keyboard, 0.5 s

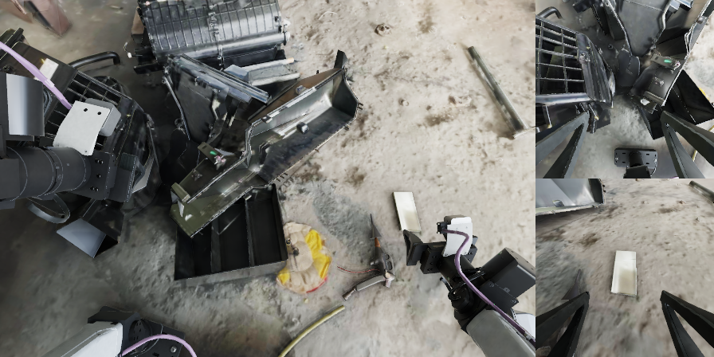R 376 673 146, -8 58 81, 100 1 9, 89. L -253 432 205, 11 88 47, 97 2 -26, 90. Camera 743, 1 92 39, 100 -1 0

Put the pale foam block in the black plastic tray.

R> a1 f38 w27 i1 l1 x16
